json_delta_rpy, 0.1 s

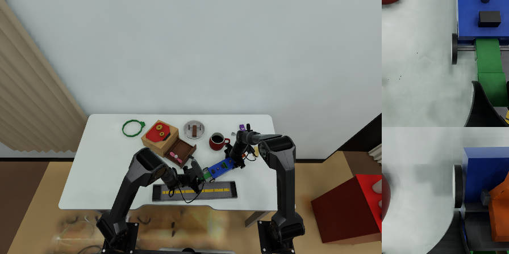R 349 -183 65, -8 15 -99, -88 -47 0, 60. L 262 -19 63, 32 -60 -73, -88 -47 0, 25. Camera -110 18 1065, 57 1 -82, 0 -100 -1

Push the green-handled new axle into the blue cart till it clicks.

{"right": {"grip": 0.19}, "left": {"position": {"x": 1.7, "y": -2.7, "z": 0.8}, "grip": 0.00}}
